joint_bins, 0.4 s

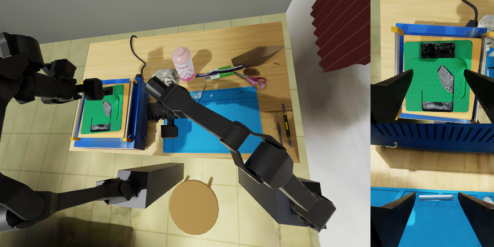R joints 53 142 120 -47 -19 -38, 294 171 19, -5 47 -88, 100 9 -1, 71. L joints 14 94 91 -73 0 11, 335 394 188, 25 6 -97, 7 -100 -5, 85. Camera 145 -25 601, 21 18 -96, 4 -98 -18

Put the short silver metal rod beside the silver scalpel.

128 128 126 130 128 128 210 128 128 128 128 128 128 253
